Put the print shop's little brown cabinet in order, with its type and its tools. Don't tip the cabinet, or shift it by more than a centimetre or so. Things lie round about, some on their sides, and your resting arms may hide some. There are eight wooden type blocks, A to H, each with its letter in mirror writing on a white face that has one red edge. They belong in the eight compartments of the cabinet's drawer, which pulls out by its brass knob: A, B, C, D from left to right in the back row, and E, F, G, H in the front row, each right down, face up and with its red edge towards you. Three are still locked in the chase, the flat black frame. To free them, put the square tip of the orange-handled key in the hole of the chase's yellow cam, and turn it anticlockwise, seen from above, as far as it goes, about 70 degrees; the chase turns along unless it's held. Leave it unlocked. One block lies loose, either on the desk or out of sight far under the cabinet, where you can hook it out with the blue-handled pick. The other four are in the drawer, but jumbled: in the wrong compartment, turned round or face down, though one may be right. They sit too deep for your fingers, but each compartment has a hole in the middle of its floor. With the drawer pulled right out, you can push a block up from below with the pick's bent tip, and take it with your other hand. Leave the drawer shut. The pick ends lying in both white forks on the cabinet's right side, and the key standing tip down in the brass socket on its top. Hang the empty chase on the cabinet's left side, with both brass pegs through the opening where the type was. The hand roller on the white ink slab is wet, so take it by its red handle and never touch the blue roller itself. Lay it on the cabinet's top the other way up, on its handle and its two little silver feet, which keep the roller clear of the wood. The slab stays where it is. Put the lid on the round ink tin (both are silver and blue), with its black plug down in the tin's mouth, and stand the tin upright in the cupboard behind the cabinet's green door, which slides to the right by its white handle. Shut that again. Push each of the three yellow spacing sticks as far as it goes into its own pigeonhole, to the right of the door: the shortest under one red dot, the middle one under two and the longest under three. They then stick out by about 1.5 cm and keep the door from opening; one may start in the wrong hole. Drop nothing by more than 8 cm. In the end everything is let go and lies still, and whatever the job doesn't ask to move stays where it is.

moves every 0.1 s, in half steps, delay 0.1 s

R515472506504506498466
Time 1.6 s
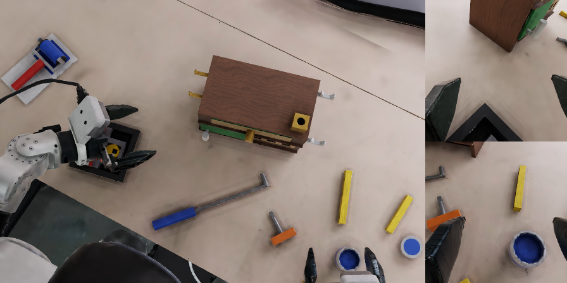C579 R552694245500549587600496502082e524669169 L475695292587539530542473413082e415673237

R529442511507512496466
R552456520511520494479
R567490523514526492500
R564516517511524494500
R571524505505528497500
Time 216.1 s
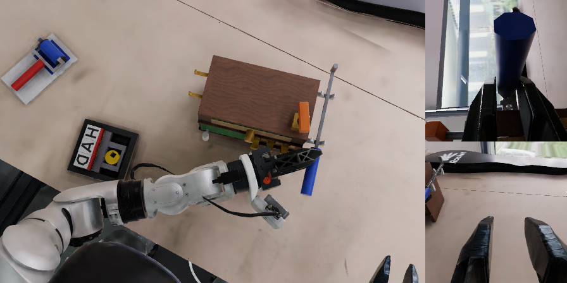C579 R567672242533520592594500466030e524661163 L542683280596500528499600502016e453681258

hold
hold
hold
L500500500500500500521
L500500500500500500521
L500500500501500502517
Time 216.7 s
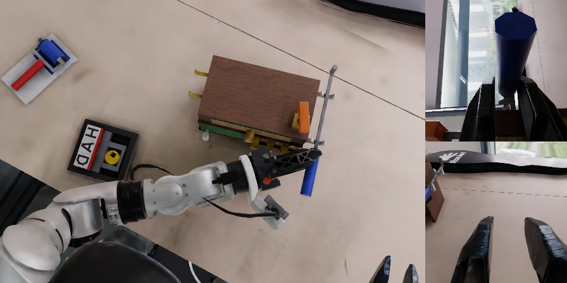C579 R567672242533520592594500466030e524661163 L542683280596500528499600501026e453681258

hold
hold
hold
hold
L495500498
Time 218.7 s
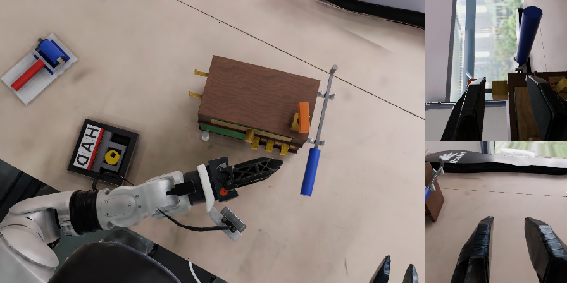C579 R567672242533520592594500466030e524661163 L527678275596498528501600502036e437682254

L524520507
L527516508
L520518507
L517514507
L515512506
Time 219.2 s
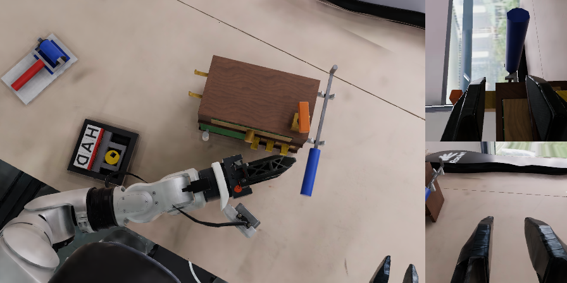C579 R567672242533520592594500466030e524661163 L533681277596499528500600502036e443682255

L516510505
L515510506
L515510506
L509508504
L504504503
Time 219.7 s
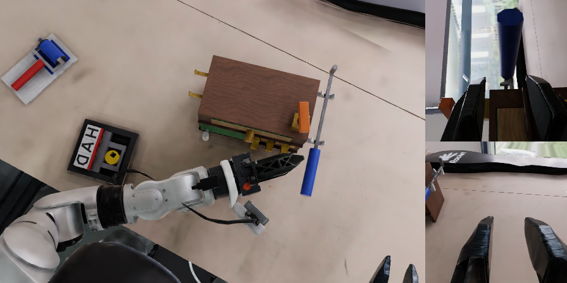C579 R567672242533520592594500466030e524661163 L535683278596499528500600502036e445682256

hold
hold
hold
L511502503496498500500
L519502506
L524502507497500504500
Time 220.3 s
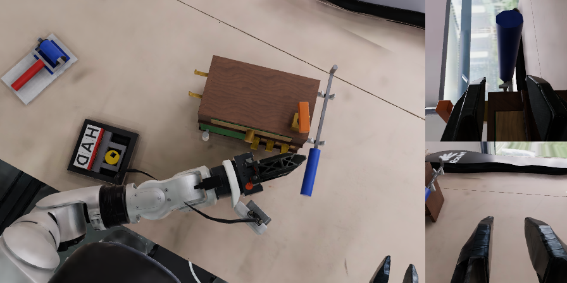C579 R567672242533520592594500466030e524661163 L537682278596499528501600501036e447682256

L515506506
L512506505
L512506505
L516504505
L516504505
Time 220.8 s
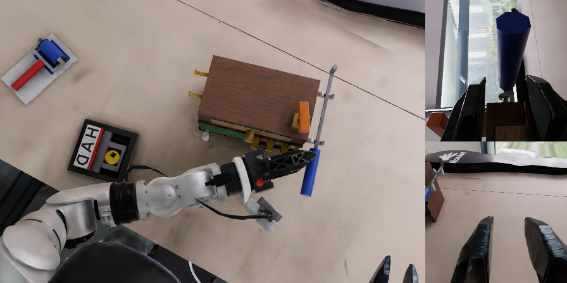C579 R567672242533520592594500466030e524661163 L540683279596501528499600501036e450682257

L515502506
L509502504
L504500503
hold
hold
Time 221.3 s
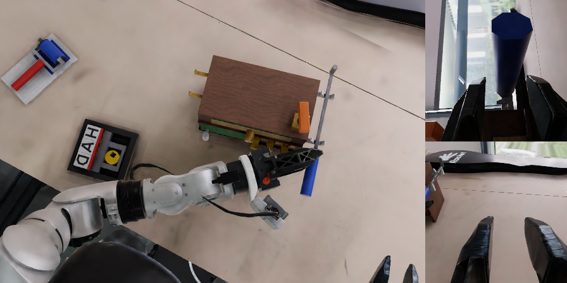C579 R567672242533520592594500466030e524661163 L542683280596501528498600501036e452681258

hold
L502498499499500498465
L502500499500500500465
L500500500500498500478
L499502503500498500485
L500500500500500500485
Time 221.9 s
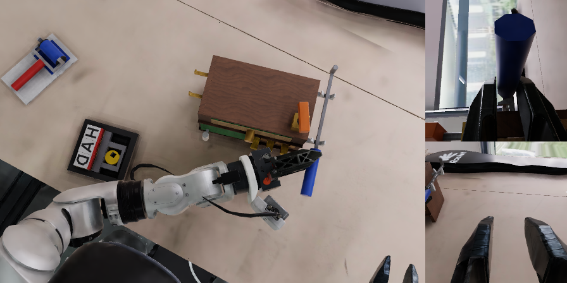C579 R567672242533520592594500466030e524661163 L542683280596501528499600500016e453681258

L500502500500500500485
L500494500
L500486500
L500480500
L500474500
L499472503
L498470505
L497462504
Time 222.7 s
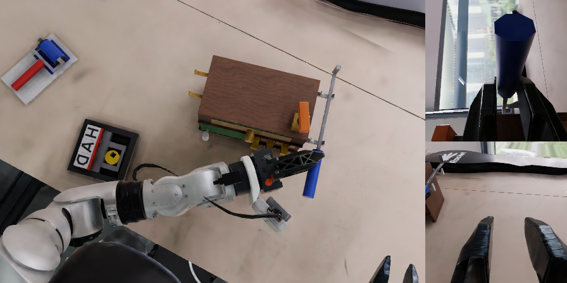C579 R567672242533520592594500466030e524661163 L543680279596502527498600500016e453681259

L497452504504500498490
L501424493515506494490
L506398481525514491490
L506384469530520488490
L506384465534522488490
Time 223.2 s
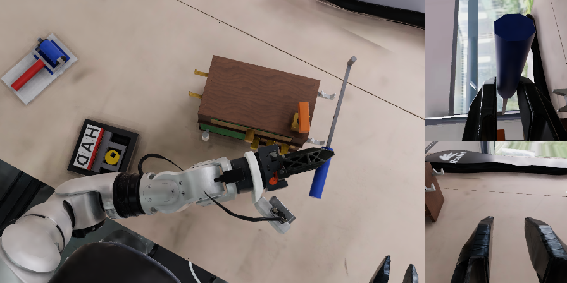C579 R567672242533520592594500466030e524661163 L544666277598497522501600508016e454679262

L496390468533520486490
L487394473533518486490
L458432489526510486490
L431468503518504483490
L427488513512500484490
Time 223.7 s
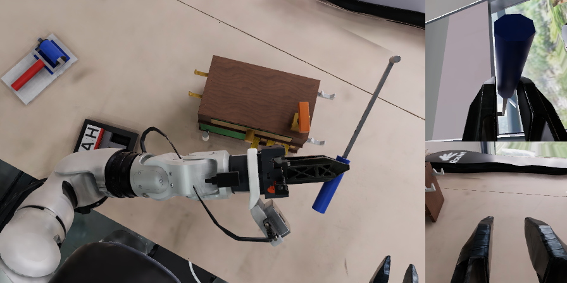C579 R567672242533520592594500466030e524661163 L539647271599485506513594531016e452674269

L429496507513500482490
L427502504514498481490
L425512505514496481490
L426508502518494479490
L427510499518496479490
